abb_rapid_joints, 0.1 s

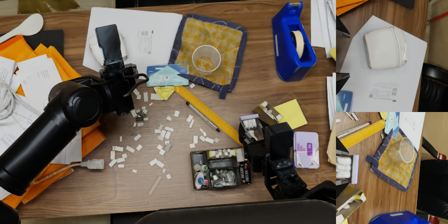R joints 41 -23 13 -131 -18 31 -17, 289 -177 98, 77 13 -63, 16 -99 0, 34. L joints -23 31 -46 -94 88 34 66, 463 153 83, 49 11 -86, 15 -99 -4, 54. Camera 167 39 911, 21 -1 -98, -6 -100 0
T_ROB_R: MoveAbsJ [41.3,-22.7,12.7,-130.6,-17.7,31.4,-17.4], vmax, fine, tool0;
T_ROB_R: g_MoveTo 34.2;
T_ROB_L: MoveAbsJ [-22.9,30.7,-46.4,-93.9,87.6,33.8,66.4], vmax, fine, tool0;
T_ROB_L: g_MoveTo 53.6;

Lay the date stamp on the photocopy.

T_ROB_R: MoveAbsJ [34.0,-21.5,16.5,-128.8,-17.3,36.2,-16.9], vmax, fine, tool0;
T_ROB_R: g_MoveTo 18.3;
T_ROB_L: MoveAbsJ [-20.6,33.4,-47.5,-99.1,90.1,37.0,67.3], vmax, fine, tool0;
T_ROB_L: g_MoveTo 33.6;
